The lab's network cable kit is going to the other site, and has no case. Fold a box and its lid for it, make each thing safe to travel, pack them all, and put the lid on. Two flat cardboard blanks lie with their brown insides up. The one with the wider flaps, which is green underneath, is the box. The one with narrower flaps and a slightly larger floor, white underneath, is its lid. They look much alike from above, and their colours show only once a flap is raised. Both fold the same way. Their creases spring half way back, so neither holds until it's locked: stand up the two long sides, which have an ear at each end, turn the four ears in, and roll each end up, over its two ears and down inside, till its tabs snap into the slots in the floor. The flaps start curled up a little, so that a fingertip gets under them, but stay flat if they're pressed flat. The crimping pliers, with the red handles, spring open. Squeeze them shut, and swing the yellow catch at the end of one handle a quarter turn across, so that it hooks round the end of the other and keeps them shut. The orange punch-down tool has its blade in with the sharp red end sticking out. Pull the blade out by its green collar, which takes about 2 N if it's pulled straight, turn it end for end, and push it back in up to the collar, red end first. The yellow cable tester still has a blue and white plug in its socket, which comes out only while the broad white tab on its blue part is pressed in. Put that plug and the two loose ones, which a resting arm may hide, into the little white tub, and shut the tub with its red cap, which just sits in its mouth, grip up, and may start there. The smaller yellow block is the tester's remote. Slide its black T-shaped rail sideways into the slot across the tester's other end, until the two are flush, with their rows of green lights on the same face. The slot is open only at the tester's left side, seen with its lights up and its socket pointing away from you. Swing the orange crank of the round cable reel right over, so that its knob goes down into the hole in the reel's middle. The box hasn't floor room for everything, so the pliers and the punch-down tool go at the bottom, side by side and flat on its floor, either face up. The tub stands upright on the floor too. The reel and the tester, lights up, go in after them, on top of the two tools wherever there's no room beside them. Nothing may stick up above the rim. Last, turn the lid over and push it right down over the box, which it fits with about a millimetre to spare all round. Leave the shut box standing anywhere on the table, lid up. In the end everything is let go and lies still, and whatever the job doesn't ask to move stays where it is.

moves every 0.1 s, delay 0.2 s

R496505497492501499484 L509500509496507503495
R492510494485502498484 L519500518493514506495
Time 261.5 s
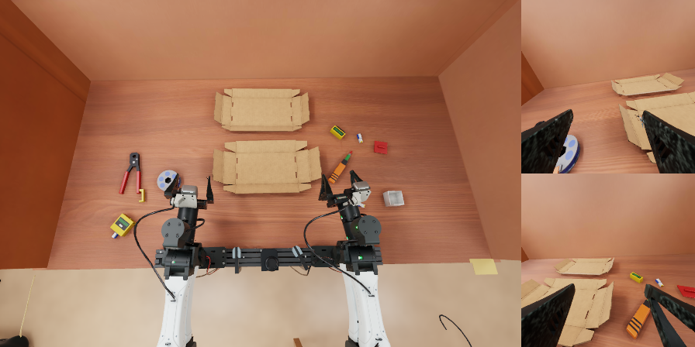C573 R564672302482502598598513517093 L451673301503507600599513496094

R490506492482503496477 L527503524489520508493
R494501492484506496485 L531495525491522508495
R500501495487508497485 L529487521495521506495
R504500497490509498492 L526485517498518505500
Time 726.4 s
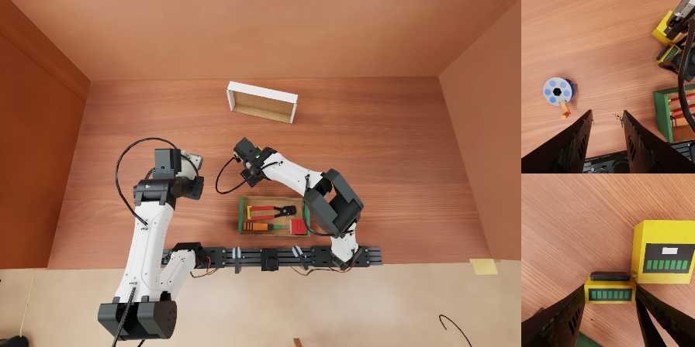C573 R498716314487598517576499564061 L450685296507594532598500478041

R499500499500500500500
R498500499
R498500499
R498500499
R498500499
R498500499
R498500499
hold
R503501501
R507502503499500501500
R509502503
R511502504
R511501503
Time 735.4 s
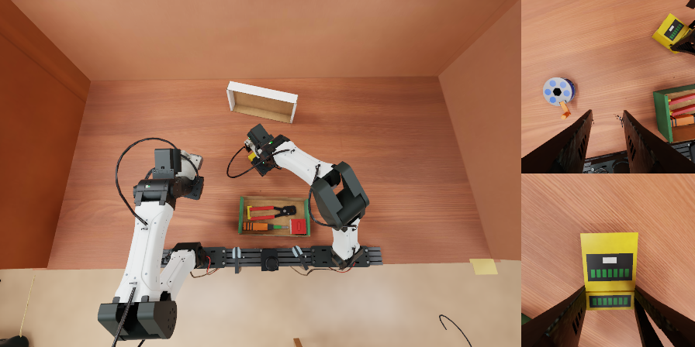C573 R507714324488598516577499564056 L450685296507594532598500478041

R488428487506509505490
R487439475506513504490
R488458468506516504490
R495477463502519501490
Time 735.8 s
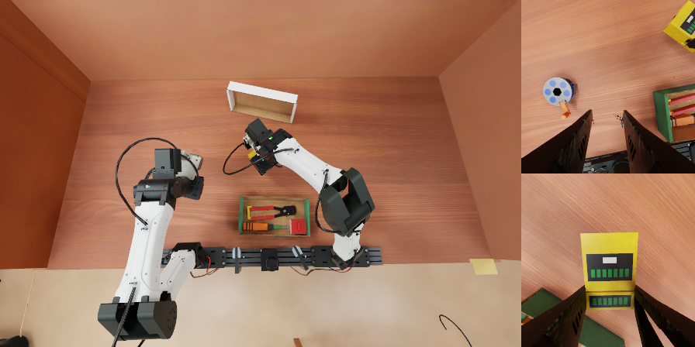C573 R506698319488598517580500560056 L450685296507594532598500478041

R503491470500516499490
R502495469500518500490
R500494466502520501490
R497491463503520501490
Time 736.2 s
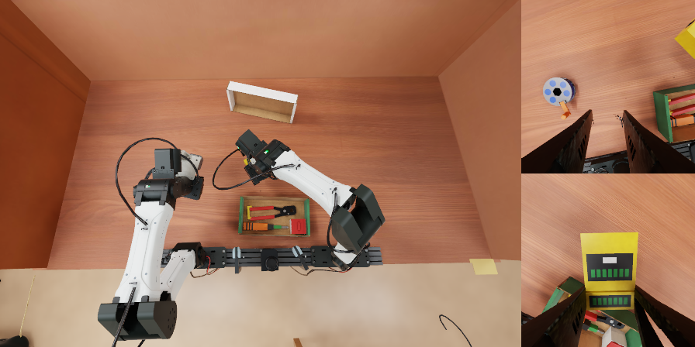C573 R504695309490598518586500550056 L450685296507594532598500478041

R496490461503521502490
R498491461503523501490
R500493463503523501490
R499494463503524501490
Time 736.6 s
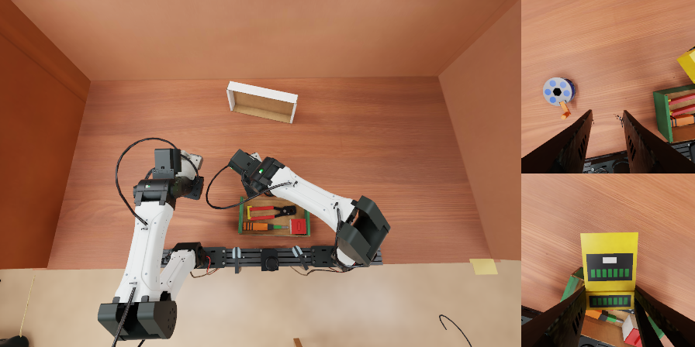C573 R502694296493598519593499537056 L450685296507594532598500478041

R500496462503524501490
R500496463503524501490
R500502468503521501490
R500506475504518501490
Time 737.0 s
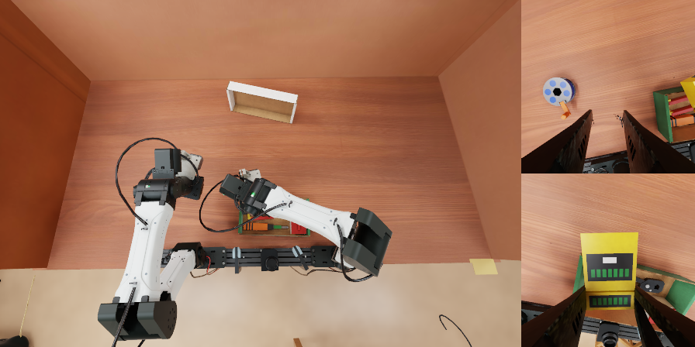C573 R500695282498598519598498519056 L450685296507594532598500478041

R502506483504514501490
R501506487504512501490
R500506490504510500490
R500506491504508500490
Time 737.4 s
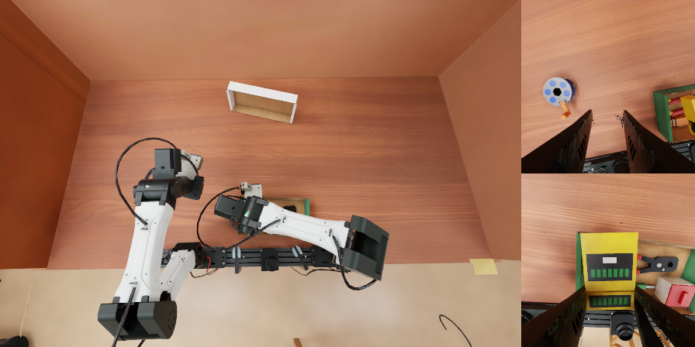C573 R499697272501598519600498506056 L450685296507594532598500478041

R501507492503507500490
R502508494503506499490
R502506495503505498490
R500501498503503500490
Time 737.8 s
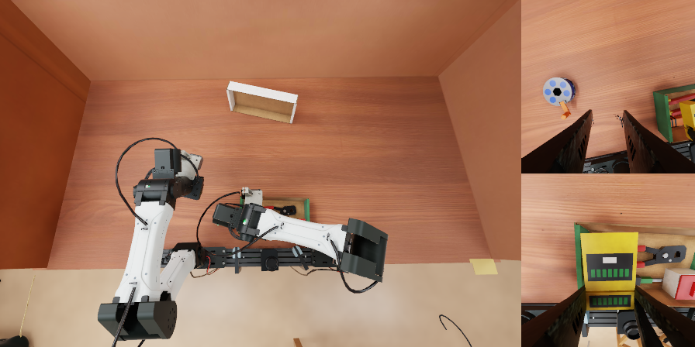C573 R498699269501598520600499499056 L450685296507594532598500478041

R499496502503502501490
R500496503503502501490
R499496503503502501490
R500496503503501501490
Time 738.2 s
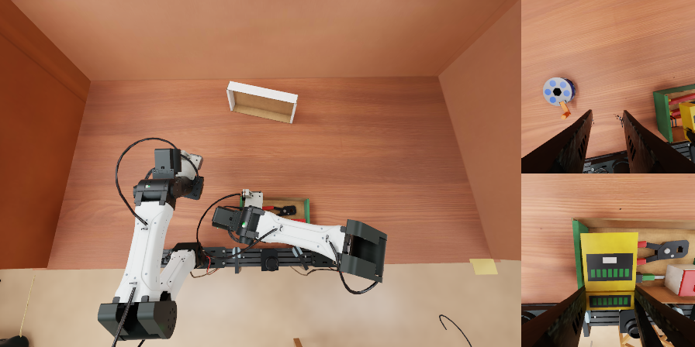C573 R498699268501598520600499497056 L450685296507594532598500478041

R500496503503501501490
R500496503503501501490
R500496503503501501490
R500496503503501501490
R500496503503501501490
R500496503
R499496502
R499497501
R499497500
R499498500
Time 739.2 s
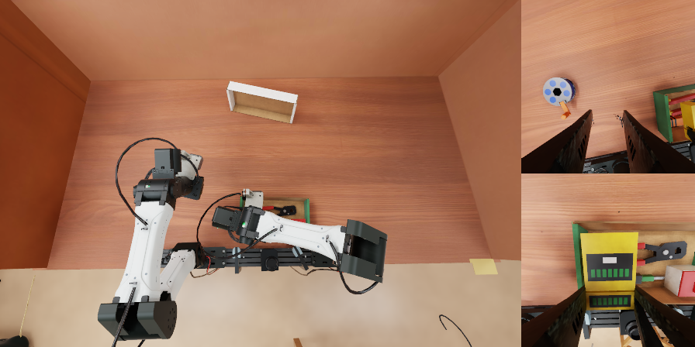C573 R498699268502598522600499496056 L450685296507594532598500478041

R499498499
R499498499
R499498499
R499498499
R499498499
R499498499
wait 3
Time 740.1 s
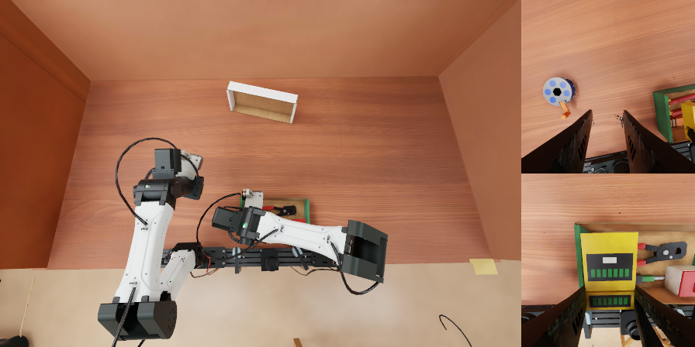C573 R498698268501598522600500496056 L450685296507594532598500478041

R502510498500501498490
R504520496501503496490
R506527495500503496490
R508531496500502495490
R508532498499501494490
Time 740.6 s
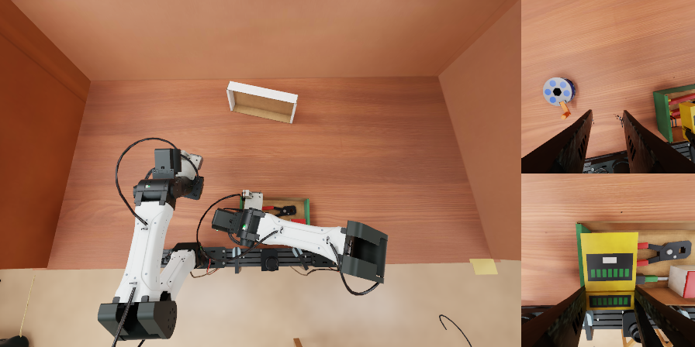C573 R497700268499597523600502495056 L450685296507594532598500478041

R508530499499501494490
R507525499499501495490
R507522499499500495490
R507520499499500495490
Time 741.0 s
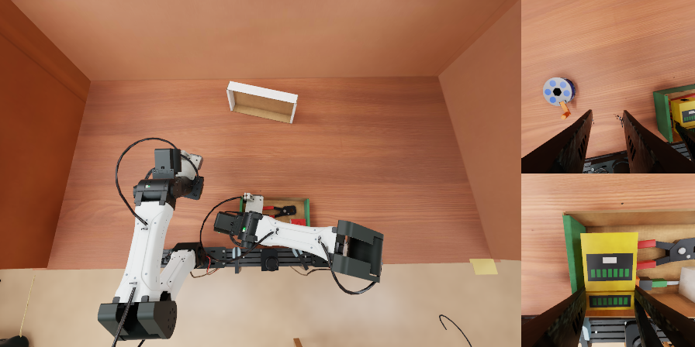C573 R498706267500597524600502493056 L450685296507594532598500478041

R507520499499500495490
R505514500498500496490
R502507501498500498490
R502506501
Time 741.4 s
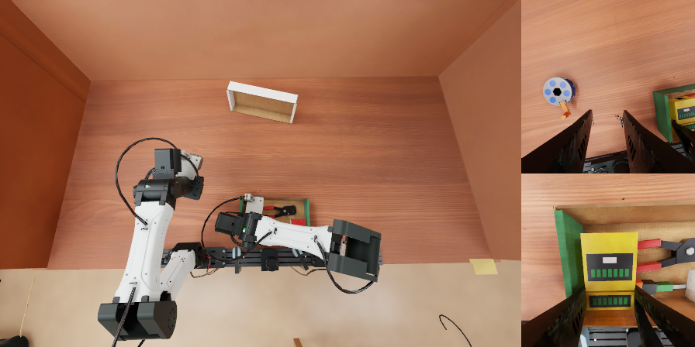C573 R498709267500597524600502493056 L450685296507594532598500478041

R502506501
R502506500
R502506500
R502506500
R502506500
R502506500
R502506499
R502506499
R501506499
R502506499
R502506499
R502506499
R502505499498499498514 L487500506496495499512
R502505499498499498508 L473500513492491499512
R501505499499499498506 L474499514493491500506
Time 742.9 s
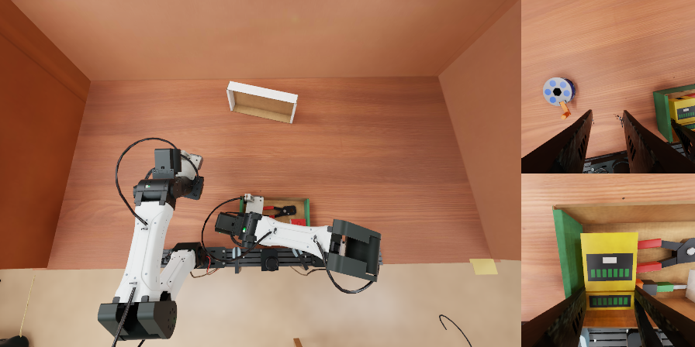C573 R498709267500597524600502493056 L450685296507595532598500479044

R501505499 L479499513494494500507
R501505499 L481501509493494500507
R501504499 L478503510492493501510
R501504500 L477505509491492501507
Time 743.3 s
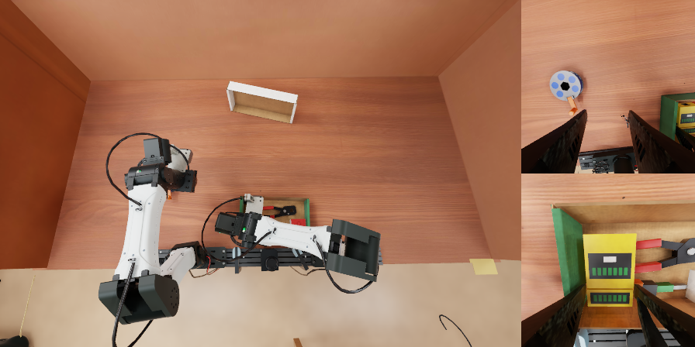C573 R498709267500597524600501493063 L442686299504597523599498490057

R500490500499500500500 L476504509492492501509
R498476500 L476504509492491502506
R495463500500500502500 L476505509491491502510
R490455501502500506500 L476505508491490501507
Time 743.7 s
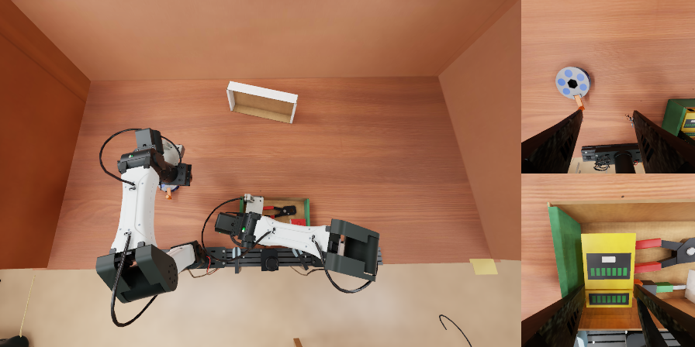C573 R498709267502597523600499494063 L435689302504599514600497498069

R499453506502499506500 L472508509489489501515
R510454512502498505500 L468509510488488502512
R517458514502497503500 L467511511488488502506
R524472517503496502500 L468513510490489502500
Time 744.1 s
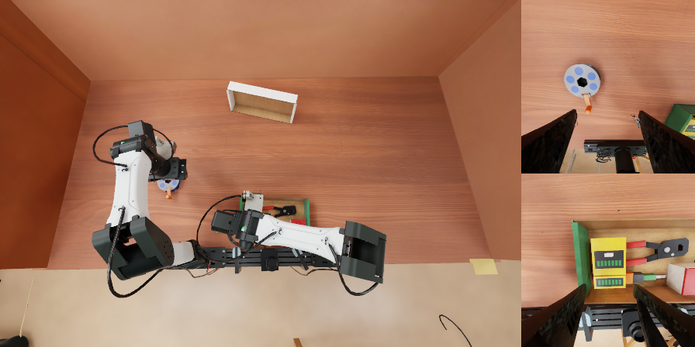C573 R499696268501597524600500494063 L427692305504600500599496509088

R529485516503495501500 L469514510491490502500
R538496515502494498494 L469515509491491502505
R541501514502493497494 L469516509492492502505
R541500515502492498493 L480514504493495502500
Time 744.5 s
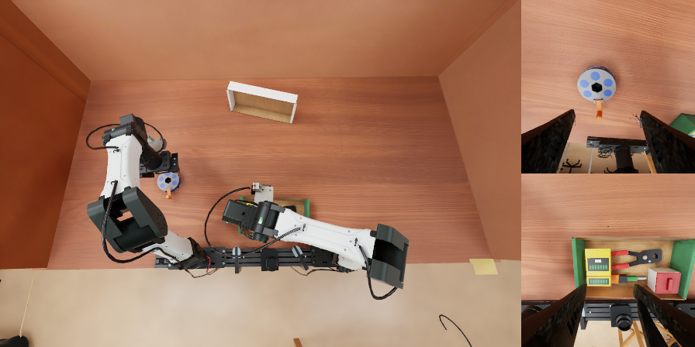C573 R506690272499597525600502496062 L419696308504600491598498519089

R542497515502491500500 L492511499494498501500
R543495516502490500500 L501508496495500501500
R542495515502490500500 L501505498497500501500
R540497514501489500500 L500505498497500501500
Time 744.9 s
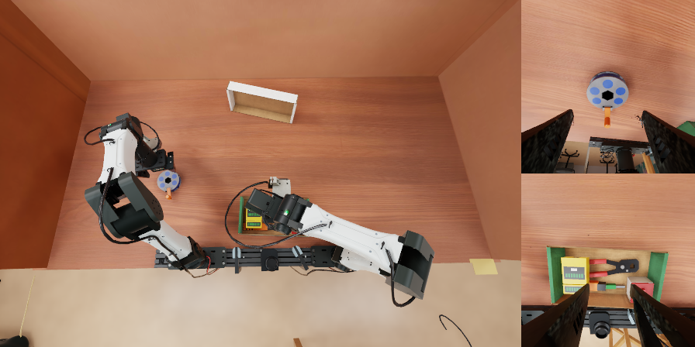C573 R520689278499596527600501500054 L414701309504599485597499523092

R539498514501488500500 L500505497
R527499508500489500500 L500505497
R526499507500489500492 L500505497
R530499509500489500492 L500505497
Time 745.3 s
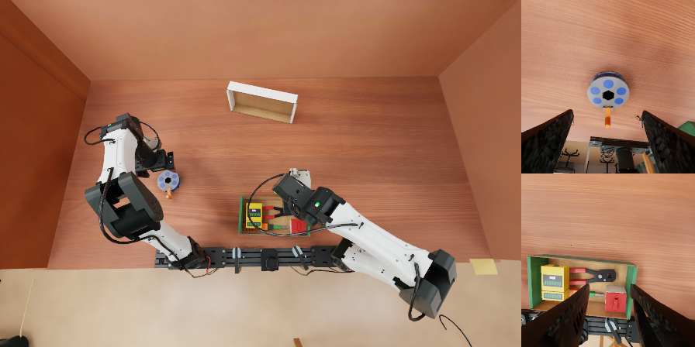C573 R534687284497595530600502505054 L414701309504599485597500523092

R536498512501489500500 L500504498
R525499508500489500500 L501505498
R524499507500488500500 L501503498
R528500509500488501500 L501502498
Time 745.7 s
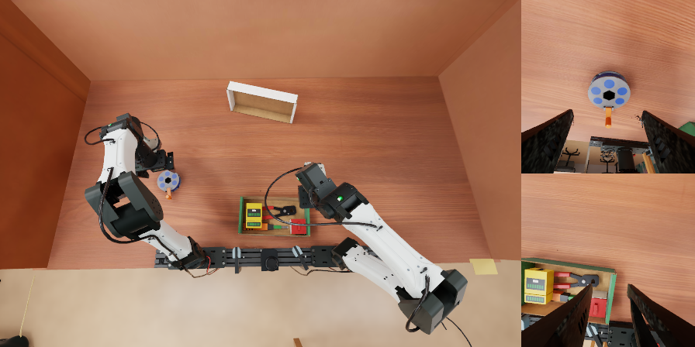C573 R545686290496594533600501509047 L413701308503599484597500523092

R534498512501488501500 L502502499
R522499507501488501500 L502502499
R516498507501487501494 L502502499
R515496509501488502494 L502502499
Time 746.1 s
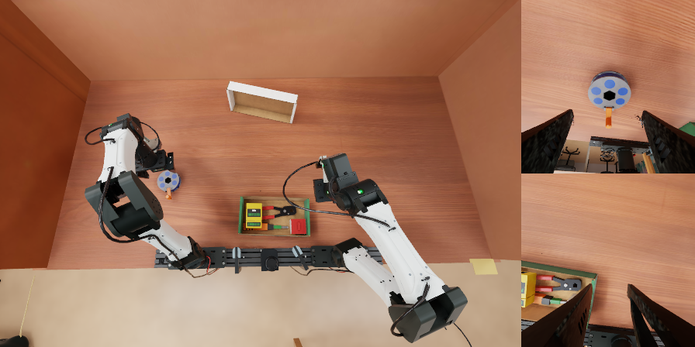C573 R557685295496594534599499514047 L413701308503599484597501523092

R514495509501490502500 L502502499
R509494510502490503500 L501502499
R506491512503491503500 L501501499
R505490512503493503500
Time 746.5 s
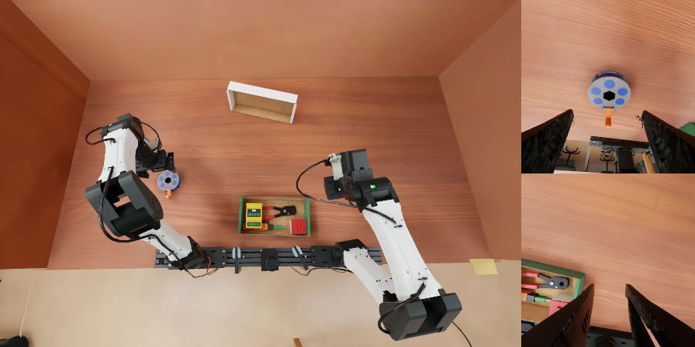C573 R564685297495594533598498520042 L413701308503599483597501523092

R504491511503494503500
R503492510503495503500
R502492509503495503500
R500492508503496503500
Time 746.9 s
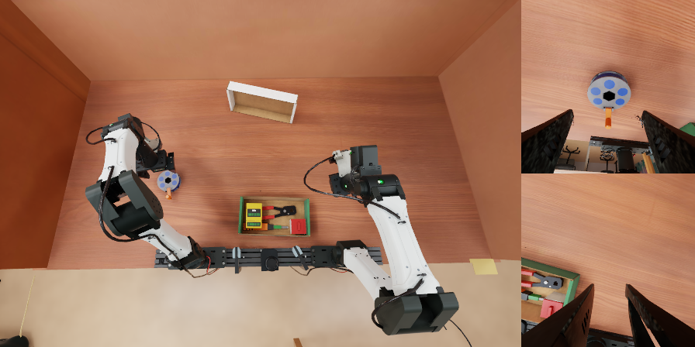C573 R567684299494594533597498524042 L413702308503598483597501523092

R498494504502497503500
R497496500501498503500
R496497499501499503500
R496497499501499503500
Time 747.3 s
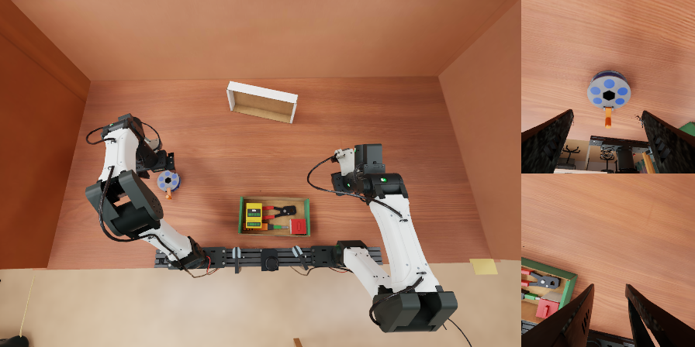C573 R569684300493594534596497527042 L414702308503598483597501523092

R496497499501499503500
R496497499501499503500
R497497499501499503500
R496497499501499503500
R497497499
R497498499
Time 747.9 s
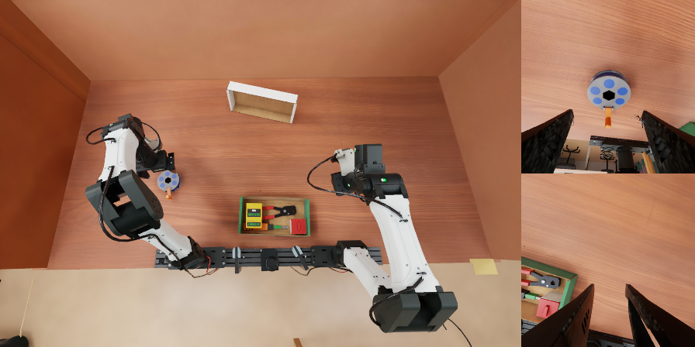C573 R568684300493594534596498527042 L414702308503598483597501523092

R498498499
R498498499
R498498499
R498498499
R498498499
R498498499
R498499499
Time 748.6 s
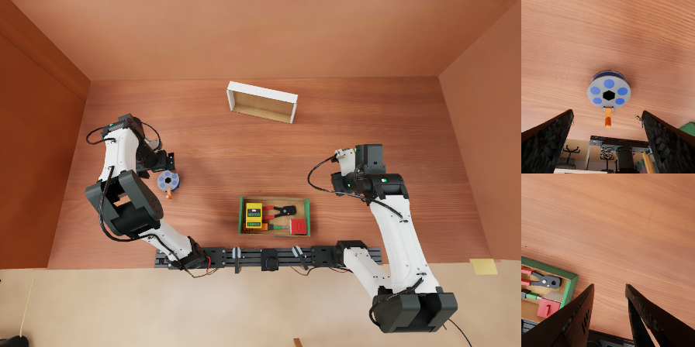C573 R568684300492593534596499527042 L414702308503598483597501523092

hold
hold
hold
L498513496500499499500
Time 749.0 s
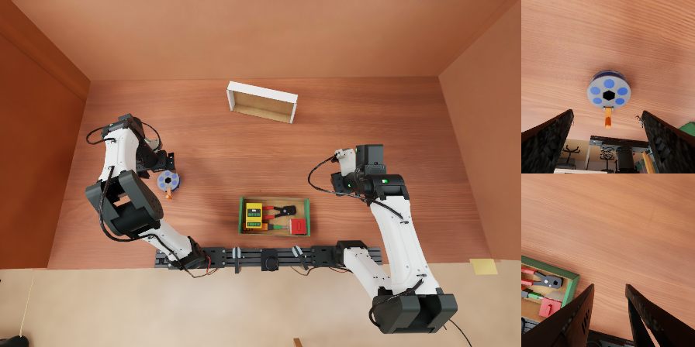C573 R568683300491593535596499528042 L414702308503598483597501523092

L497524493501498499500
L498527490
L499526489
L498522491
L498519492
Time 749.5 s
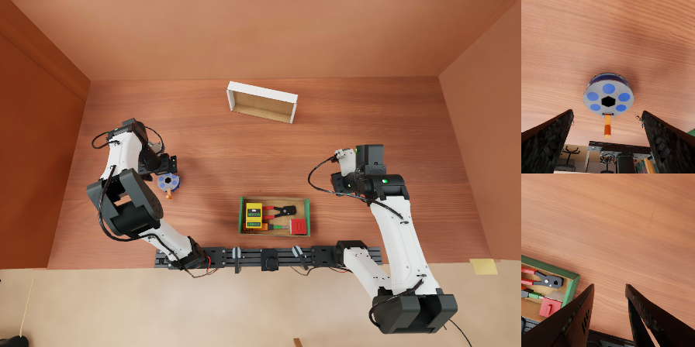C573 R568683300490593535596500528042 L414707307503598483597501523092

L498517492
L498516493
L498514493
L498513493
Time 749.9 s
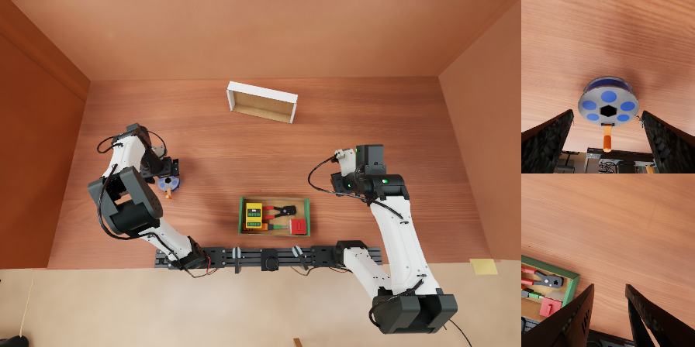C573 R568683300490593535596500528042 L414713306503598483597501523092

L497513494
L497511494
L499508495499500499500
L501505497
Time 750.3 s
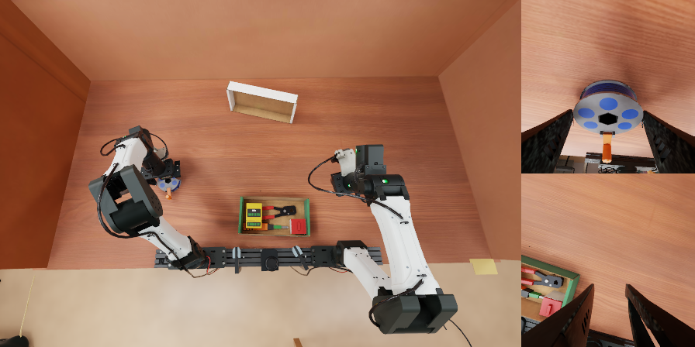C573 R568683300490593535596500528042 L414716305503598483597501524092

L501505498
L500504498
L499504497
L499503498
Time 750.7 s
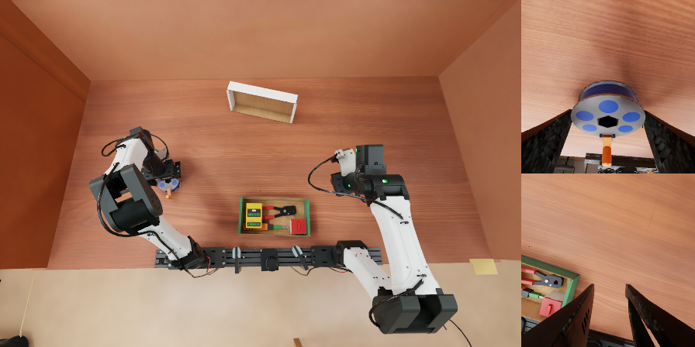C573 R568683300490593535596500528042 L415717305504598482597501524093

L500503498
L500503498
L499503498
L499503498
L499503498
L499503498
L499503498
L500503498
L501503497
L500502498
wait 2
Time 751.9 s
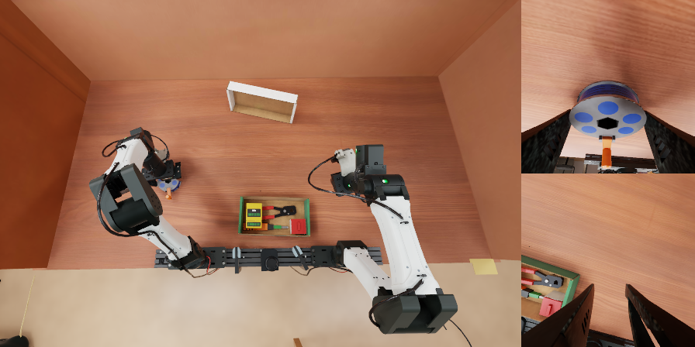C573 R568683300490593535596500528042 L415717305504598482597501524093

hold
L500501499500501500460
L500501499500501500460
L500500499500501500460
L500500499500501500460
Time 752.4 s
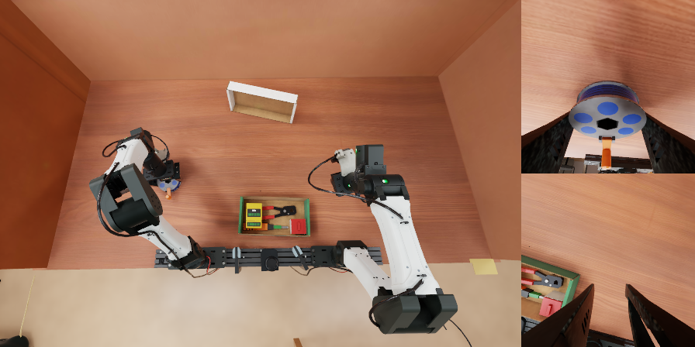C573 R568683300490593535596500528042 L415717305504598482597501524083

L500500499500501500460
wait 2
L499486501501500501490
L498473503503499501490
L497460508505499502490
L494447515509498503490
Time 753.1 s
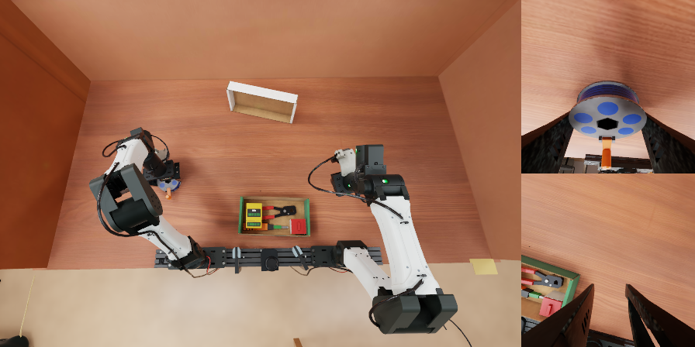C573 R568683300490593535596500528042 L415717304504598481597500524083

L501442522511495503490
L513443521510492502490
L523448518508489500490
L523458517508491499490
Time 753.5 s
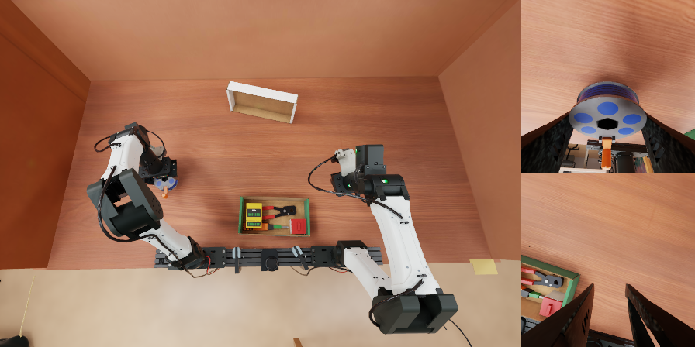C573 R568683300490593535596500528042 L415707304505598480597500525083

R493501502502496502495 L525467519508489499490
R485502504504493504495 L529474518506488499490
R479503505506490505494 L535477518504487498490
R475507503505487506500 L538477518504486498490
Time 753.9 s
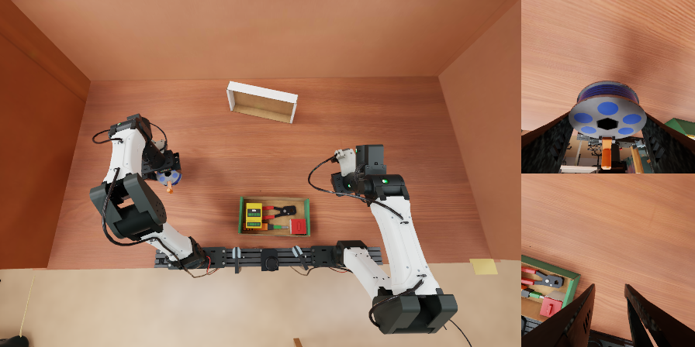C573 R567683301489592537596500529037 L424700307508598481594499533083

R474509503505486506492 L540481518503484498490
R473508504506486507494 L544486518502483497490
R472508504506486507500 L546489518501483497490
R478507501504489505500 L536490515500485497490
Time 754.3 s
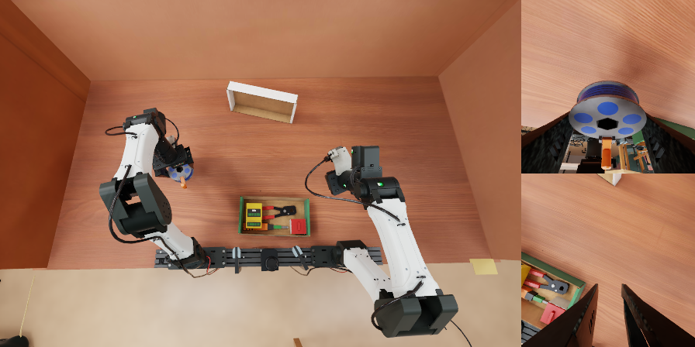C573 R560683304478588543591503540029 L436698310511598481591498542083

R477510500502489505494 L536491515500485497490
R476513502502488505494 L539491516500484497490
R473516503502486506500 L546490517500484496490
R479517500500489505500 L537490515501486496490
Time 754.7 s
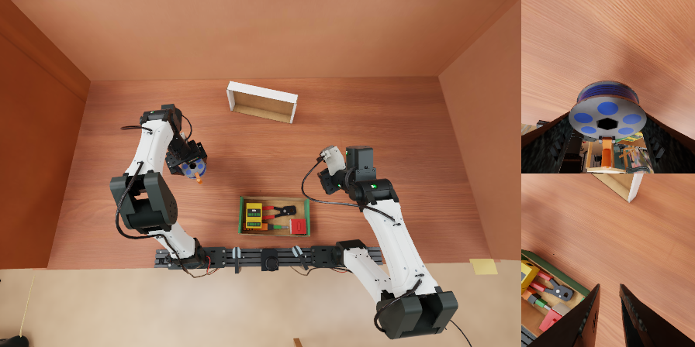C573 R554683306470584546587504549025 L445698313514597481586497551083

R478515499501489505493 L537490516500485496490
R476512501503488506493 L540490518501485496490
R473512502504486506500 L547490520501484496490
R479513499501489505500 L539490516501486496490
